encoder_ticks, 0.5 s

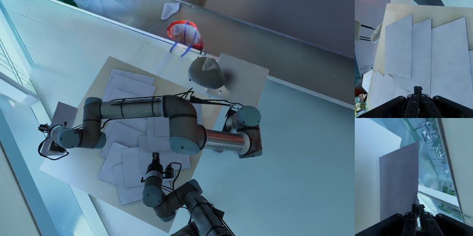R joints 114 -37 44 -138 -109 97, 867 153 258, 70 -5 -71, 71 18 68, 9. L joints 53 -96 150 -180 -109 -66, 360 69 138, 26 -59 -76, -30 70 -65, 0. Camera 203 170 1373, 11 -25 -96, -93 -38 0
3341,1629,2548,479,808,3155,9,2650,955,3755,-2,810,1296,0

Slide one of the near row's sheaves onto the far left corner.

3403,1695,2485,417,776,3298,0,2650,955,3755,-2,810,1296,0
